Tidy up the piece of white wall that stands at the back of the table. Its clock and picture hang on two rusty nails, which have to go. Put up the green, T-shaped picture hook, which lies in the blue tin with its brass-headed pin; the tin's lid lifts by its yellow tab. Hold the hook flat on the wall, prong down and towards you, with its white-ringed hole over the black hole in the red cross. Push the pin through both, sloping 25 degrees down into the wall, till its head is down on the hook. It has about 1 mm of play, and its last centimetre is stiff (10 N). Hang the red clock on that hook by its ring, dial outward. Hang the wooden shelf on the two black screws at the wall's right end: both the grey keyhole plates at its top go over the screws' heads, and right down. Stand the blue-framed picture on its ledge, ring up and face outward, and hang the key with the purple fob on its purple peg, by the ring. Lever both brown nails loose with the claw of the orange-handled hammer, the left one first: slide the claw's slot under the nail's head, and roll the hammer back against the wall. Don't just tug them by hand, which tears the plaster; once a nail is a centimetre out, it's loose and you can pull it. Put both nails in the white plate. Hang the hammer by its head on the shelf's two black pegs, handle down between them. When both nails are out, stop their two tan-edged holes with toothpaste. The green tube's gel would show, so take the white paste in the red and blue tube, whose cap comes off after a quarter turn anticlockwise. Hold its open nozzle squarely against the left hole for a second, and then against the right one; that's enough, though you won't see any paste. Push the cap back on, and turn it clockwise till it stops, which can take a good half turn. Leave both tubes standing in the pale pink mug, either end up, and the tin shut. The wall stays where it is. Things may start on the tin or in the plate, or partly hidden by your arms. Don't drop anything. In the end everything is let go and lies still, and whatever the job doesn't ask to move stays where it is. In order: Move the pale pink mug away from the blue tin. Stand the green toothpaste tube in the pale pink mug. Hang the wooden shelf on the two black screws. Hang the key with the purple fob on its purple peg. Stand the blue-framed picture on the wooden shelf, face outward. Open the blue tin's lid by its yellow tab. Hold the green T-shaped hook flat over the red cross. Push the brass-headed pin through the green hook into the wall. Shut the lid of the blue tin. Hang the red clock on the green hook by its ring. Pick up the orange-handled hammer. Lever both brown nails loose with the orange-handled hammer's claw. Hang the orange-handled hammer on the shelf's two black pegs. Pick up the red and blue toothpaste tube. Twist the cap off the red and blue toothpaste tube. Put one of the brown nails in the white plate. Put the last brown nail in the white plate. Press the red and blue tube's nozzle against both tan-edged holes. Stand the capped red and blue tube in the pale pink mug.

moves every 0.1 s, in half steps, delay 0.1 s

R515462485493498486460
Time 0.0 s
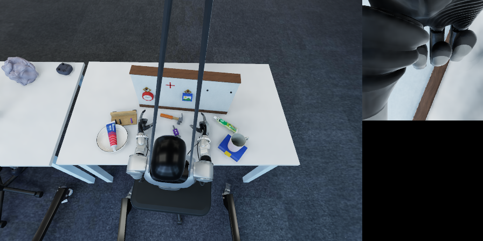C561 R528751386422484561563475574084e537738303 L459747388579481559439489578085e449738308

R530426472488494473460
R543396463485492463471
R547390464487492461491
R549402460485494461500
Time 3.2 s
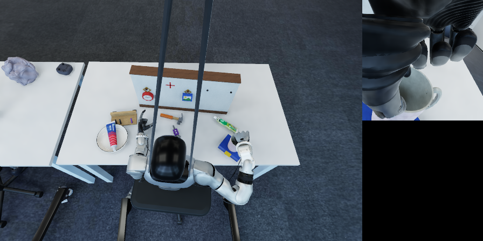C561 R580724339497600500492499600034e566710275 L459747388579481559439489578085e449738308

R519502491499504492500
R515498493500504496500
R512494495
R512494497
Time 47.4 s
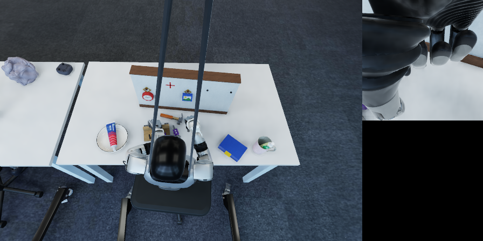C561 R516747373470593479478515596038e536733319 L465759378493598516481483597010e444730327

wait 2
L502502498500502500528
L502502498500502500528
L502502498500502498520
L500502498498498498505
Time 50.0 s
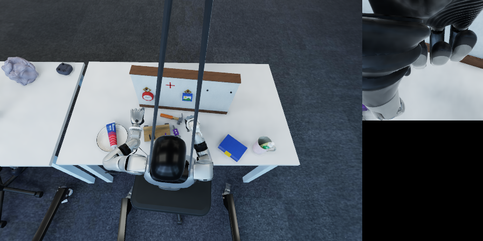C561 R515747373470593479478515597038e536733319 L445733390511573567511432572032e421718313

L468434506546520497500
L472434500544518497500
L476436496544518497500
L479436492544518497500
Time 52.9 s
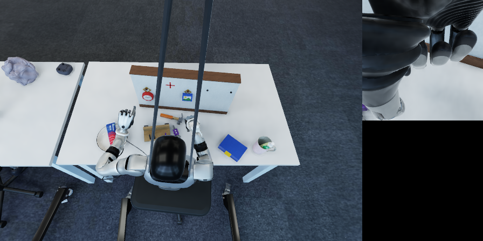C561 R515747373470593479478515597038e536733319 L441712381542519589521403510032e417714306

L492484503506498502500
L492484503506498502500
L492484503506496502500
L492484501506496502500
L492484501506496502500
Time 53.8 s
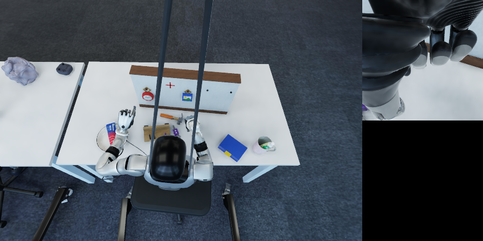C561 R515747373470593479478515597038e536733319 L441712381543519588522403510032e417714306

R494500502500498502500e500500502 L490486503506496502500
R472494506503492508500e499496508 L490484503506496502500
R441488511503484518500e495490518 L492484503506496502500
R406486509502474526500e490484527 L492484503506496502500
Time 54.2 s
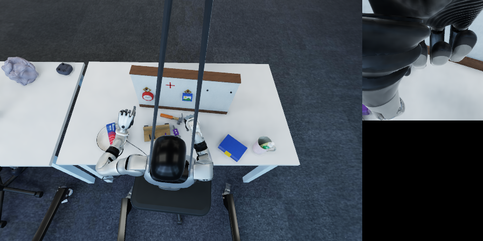C561 R512745375467592480474511596038e535732321 L441712381542519589522403511032e417714306

R382484507500470530500e485480535 L492484503506496502500
R369484498496468530500e481474540 L492484503506498502500
R367490488492470529500e477468544 L492484503506498502500
R372500480486474523500e477462544 L494486500
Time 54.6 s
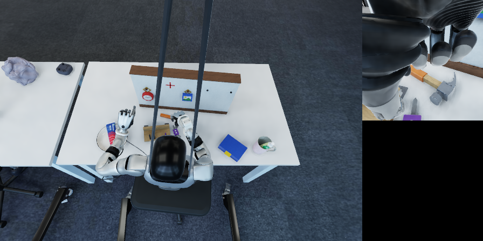C561 R490740376455586474455503589038e532727328 L441711382542518589522403510032e417714306

R386512475483480515500e473458544 L494488500
R406526477480490506500e471454542 L494488500
R433538483482500495500e471454536 L494490500
R461546493485512487500e472452532 L494490500
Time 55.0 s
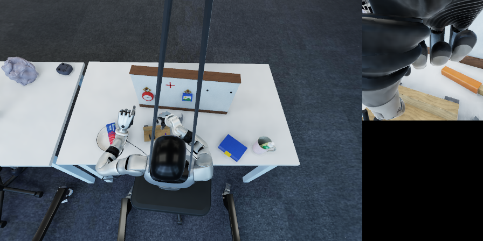C561 R472742373454581464446507584038e528719335 L441711381542518589522403510032e417714306

R488550507491520481500e474452528 L494490500
R514548521498526474500e476454524 L494490500
R532542532504530472500e477458518 L494490500
R545532537508532471500e479464514 L494492502
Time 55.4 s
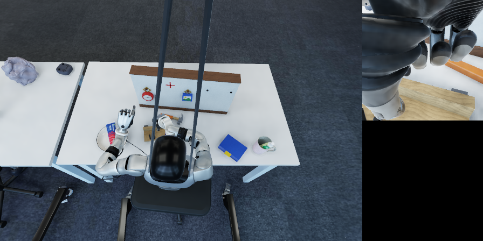C561 R471748375461586468457514589038e523711340 L441710381541517589522403509032e417714306

R549522540510532475500e483470509 L496496502
R543512537511526481500e486476507
R532506528509520487500e492484505
R519502517504512494500e496492502
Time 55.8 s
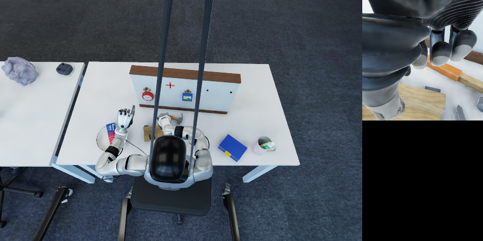C561 R477751379469592477470513595038e521706342 L440710382541517590522403508032e417714306

R513500513502508498500
R507496512
R505496510
R505496510
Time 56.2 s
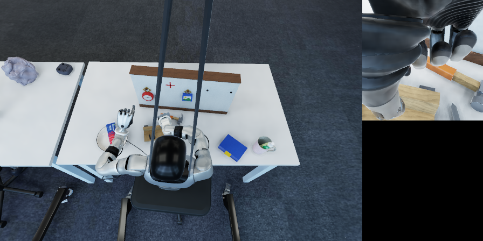C561 R477751379469593477472514595038e520706342 L440710382541517590522403508032e417714306

R505496510
R505496510
R505496510
R505496510
R503496508
R502496506
R500496504
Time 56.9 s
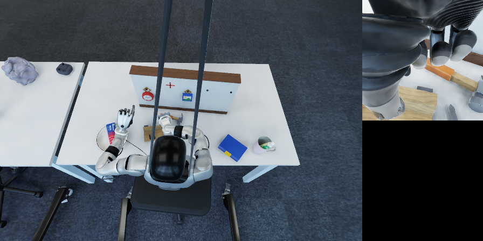C561 R478751380469593478473514595038e520706342 L440710382541517590522403508033e417714306

R500496504
R502498504
hold
R502498504
R502498504
R502498504
R502498504
R502498504
R502498504
R502498504
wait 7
R500506500
R500512500
R500518500
R498520496
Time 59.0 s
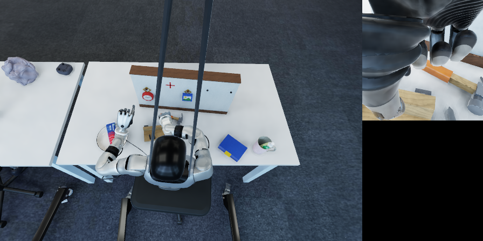C561 R478752381469593479474512596038e520706341 L440710382541517590522403508033e417714306

R498522496
R500520496
R500520496
R500520496
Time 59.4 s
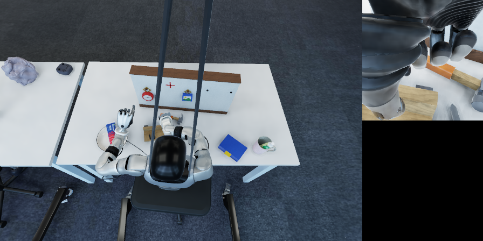C561 R478755381468593480474512596038e519708341 L440710382541517590522403508033e417714306

R500522496
R498524494
R498520494
R500514496
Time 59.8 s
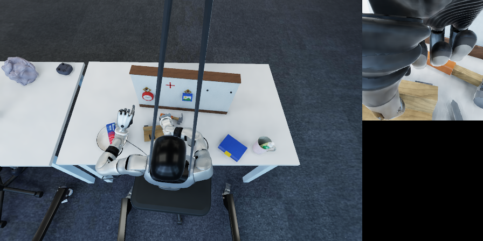C561 R478757381468593480474512596038e519709340 L440710382541517590522403508033e417714306

R500508494
R498506494
R497506492
R498506494
R498506494
R498506494
R498506494
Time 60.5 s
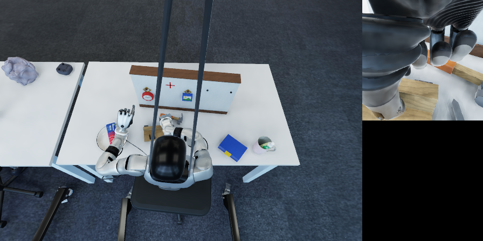C561 R479758382469593480474512596038e519710340 L440710382541517590522403508033e417714306

R498506494
R500506494
R500504494
R500504494
R498504494
R498504494
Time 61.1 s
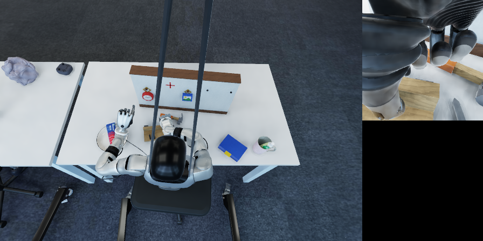C561 R478758381469593480474512596037e519710340 L440710382541517590522403508033e417714306

R500504496
R500504496
R498504494
R500504494
R500504496
R498504494
R500504496
R500504496
R500504496
R500504496
R500504496
R500504496500500498464
R500504496500500500464
R500504496500500500490
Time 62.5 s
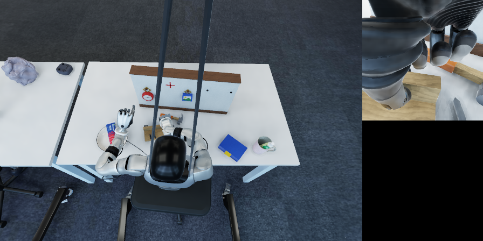C561 R478758381469593480474512596009e519710340 L440710382541517590522403508033e417714306

R500504496500500500493
R500504496500500500493
R500504496498498500493
R498502496
R498502496
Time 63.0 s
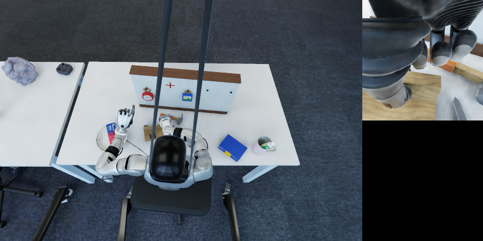C561 R478758381469593480473512596009e519710340 L440710382541517590522403508033e417714306

R500502496
R500502496
R500502496
R500502496
R500502496
R500502496
hold
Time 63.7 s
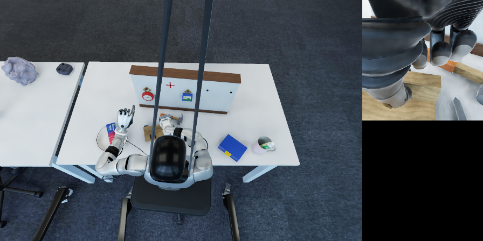C561 R478758381469593479473512596009e519710340 L440710382541517590522403508033e417714306

hold
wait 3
R508470497502502502493
R518438497504502504493
R542420503515506511493
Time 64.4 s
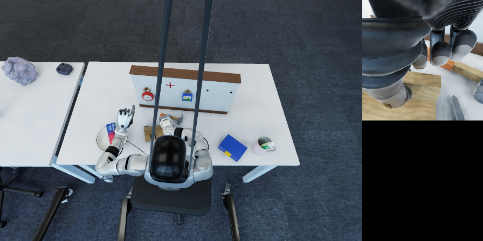C561 R481755380469593479474513596009e523709341 L440710382541517590522403508033e417714306

R557418506523506518493
R565430509530508522493
R559436510534506522493
R549444510534506520493
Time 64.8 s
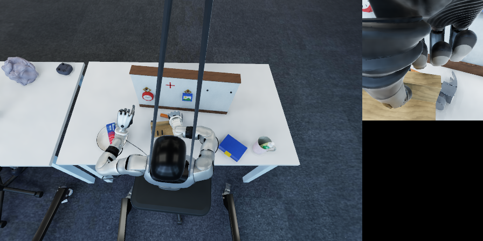C561 R493745381460591492479500598009e538706340 L440710382541517590522403508033e417714306

R553444516536508519493
R558442518538510519493
R554444518535510515493
R552442518537510513493
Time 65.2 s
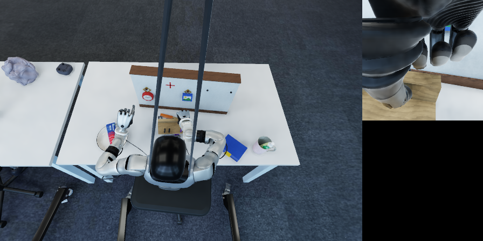C561 R505740382453588509487483598009e549708335 L440710382541517590522403508033e417714306

R556442520539510513493
R554448520537510511493
R554442520541510511493
R556440520543510509493
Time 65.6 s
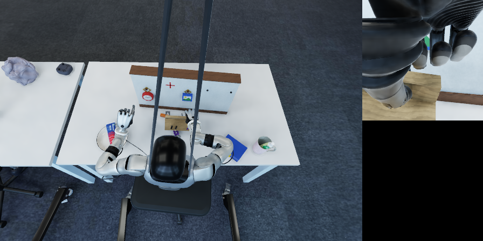C561 R515735383449582526494467594009e557709328 L440710382541517590522403508033e417714306

R554446518539512507493
R552444520540510505493
R558442520544512505493
R554448518538512501493
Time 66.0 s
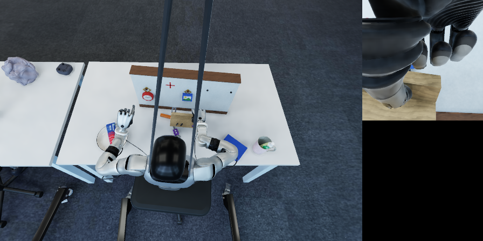C561 R526730385450575544502450587010e562711322 L440710382541517590522403508033e417714306

R554444518542512501493
R562442519546512499493
R553454516538512497493
R556450518540512495493
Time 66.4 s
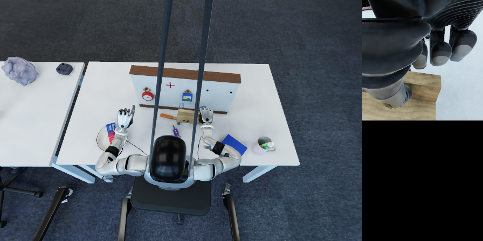C561 R533726386453566558507437577010e565712316 L440710382541517590522403508033e417714306

R561448517544512493493
R580448520551516488493
R580444520553516486493
R578448518553514484493
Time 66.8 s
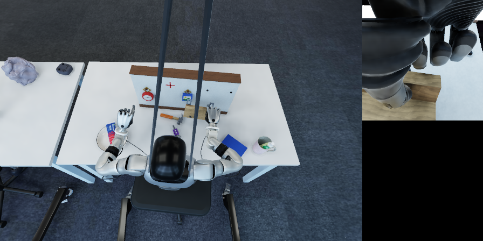C561 R544721389460554574510422561010e566713312 L440710382541517590522403508033e417714306

R575450516553512482493
R575454516551512480493
R569456515549510480493
R551466508535508485493
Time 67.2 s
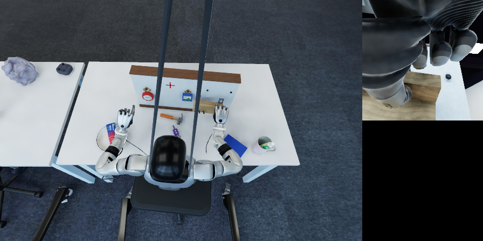C561 R557715392471533590504407535010e566715311 L440710382541517590522403508033e417714306

R543470511529506486493
R537470511527504486493
R537472513527504486493
R529478508521504490493
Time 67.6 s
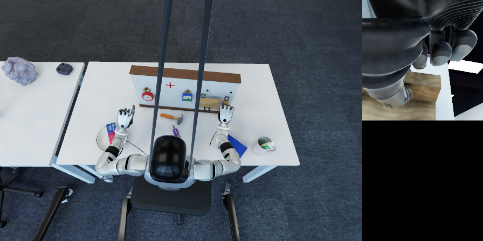C561 R563713394475523594497403523010e564716313 L440710382541517590522403508033e417714306

R521480510515502493493
R515480511512502495493
R513480515510502495493
R511486513508502495493
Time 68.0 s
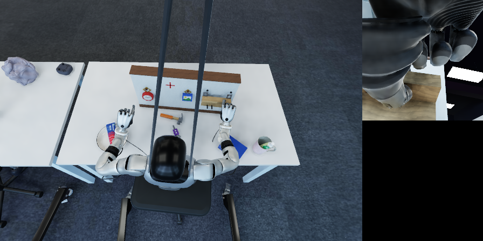C561 R565712396476518595495402518010e563716316 L440710382541517590522403508033e417714306

R511486515508502495493
R511486513510500497493
R509486509508500497493
R508488503506500498493
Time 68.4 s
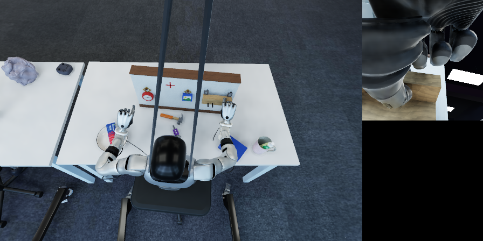C561 R566712399476517596494401516010e561716318 L440710382541517590522403508033e417714306

R506486500
R504484500506502500493
R502484500506502500493
R502484500506500500493
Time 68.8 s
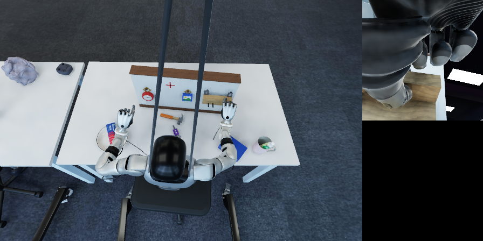C561 R566713399477517596493402516009e561716319 L440710382541517590522403508033e417714306

R502482500506500500493
R502484500506500500493
R502484500506500498493
R502482500506500498493
R502484500506500500493
R504484500506500500493
R504482500506500500493
R504482500506502500493
R504482500506502500493
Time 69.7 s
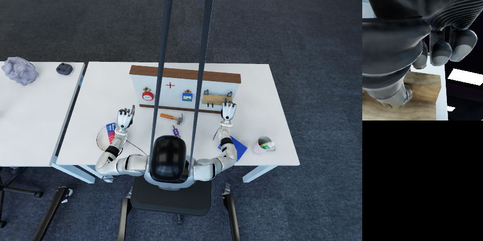C561 R566713399476518595493402516009e561716319 L440710382541517590522403508033e417714306

R506482500506502500493
R504482500506500500493
R504482500506500500493
R504484500506500500493
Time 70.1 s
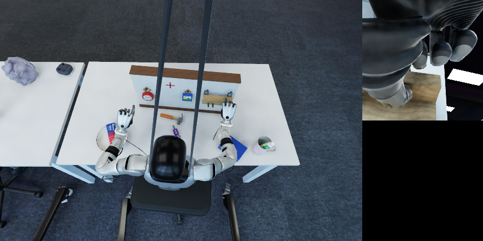C561 R566713399476518595493402516009e561716319 L440710382541517590522403508033e417714306

R504482500506502500493
R506482498506502500493
R506482498506502500493
R504484500506500500493
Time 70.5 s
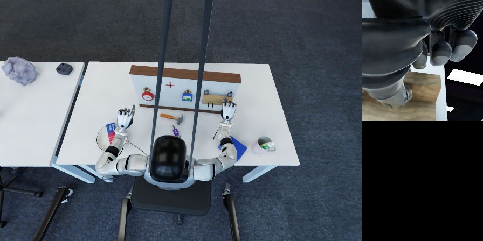C561 R566712399476517596493402516010e561716319 L440710382541517590522403508033e417714306

R506484500506502500493
R506484500506502500493
R506484500506502500493
R506484500506502500493
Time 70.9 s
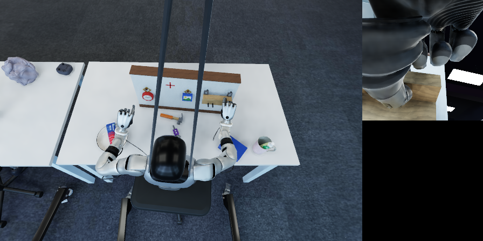C561 R566713399476517596493402516010e561716319 L440710382541517590522403508033e417714306

R506484498506500500493
R506484498506500500493
R504484500506500500493
R506484500506502500493
R508484499506502498493
R506484500506502500493
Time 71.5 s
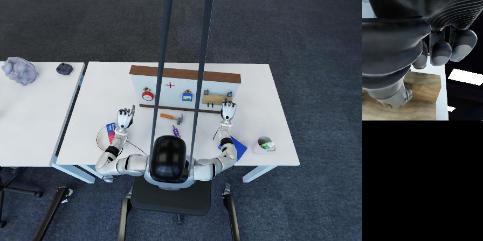C561 R566713399476517595493402516010e561716319 L440710382541517590522403508033e417714306

R506484500506502500493
R504484498506502500493
R504484498506502500493
R504484500506502500493
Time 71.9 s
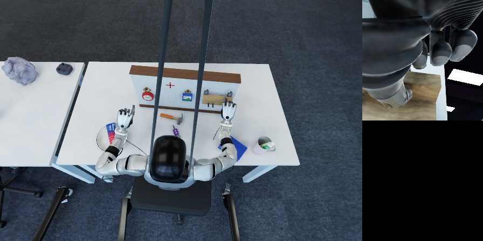C561 R566712399476517596493402516010e561716319 L440710382541517590522403508033e417714306

R504486500506500500493
R506486500
R504484500506500500493
R504484500506502500493
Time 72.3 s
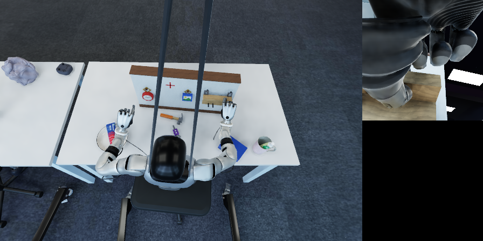C561 R566713399476517596493402516010e561716319 L440710382541517590522403508033e417714306

R504482500506502500493
R506484500510498501493
R506486502514496505493
R508486501514496505493
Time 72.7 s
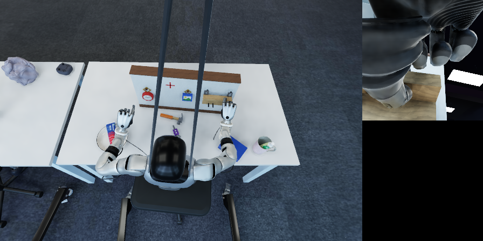C561 R566713399475515596493401514010e561716319 L440710382541517590522403508033e417714306

R510486499510500503493
R508482499508502501493
R506482500508502501493
R506482500506502500493
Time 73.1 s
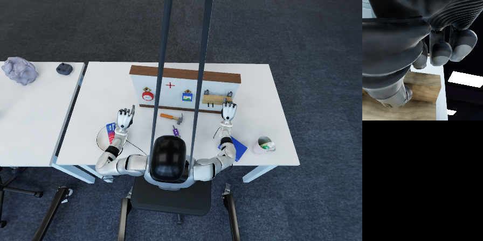C561 R566713399474513596494401512009e560716320 L440710382541517590522403508033e417714306

R508482499506502500493
R506482500506500500493
R506482500506500502493
R506482500506502500493
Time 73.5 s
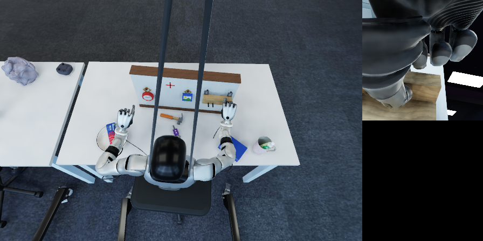C561 R566713399474513596494401512009e560716321 L440710382541517590522403508033e417714306

R508482499506502500493
R506482500506502500493
R506482500506502500493
R506482498506502500493
R506482500506502500493
R506482500506500502493
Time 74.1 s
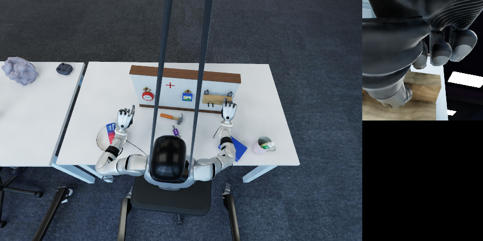C561 R566713399474513596494401512009e560716321 L440710382541517590522403508033e417714306

R506484500506502502493
R506484498506502500493
R506484498506502500493
R506484500506500500493
